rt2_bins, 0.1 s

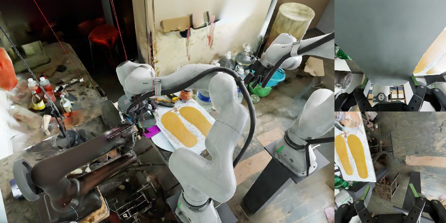R 364 -270 179, 5 41 -91, 0 -91 -41, 90. L 452 319 116, -49 -10 -86, 23 -97 -2, 89. Camera -266 591 1173, 55 -30 -78, -47 -88 1

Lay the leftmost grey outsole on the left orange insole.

0 128 128 128 128 128 128 0 123 120 127 128 128 128 39
